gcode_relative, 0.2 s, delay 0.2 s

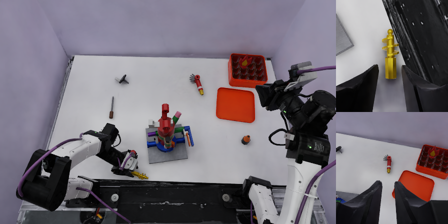R 261 -282 402, 95 30 -12, 30 -95 -8, 17. L 102 149 37, -30 -75 -60, -93 36 2, 33. Camera -166 15 965, 51 0 -86, 0 -100 0

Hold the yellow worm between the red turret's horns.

T1 G91 G1 X0.0 Y0.0 Z0.0 A0.0 B0.0 C0.0 S17.2
T2 G91 G1 X-4.4 Y-0.7 Z-3.9 A0.2 B0.2 C-0.3 S33.2
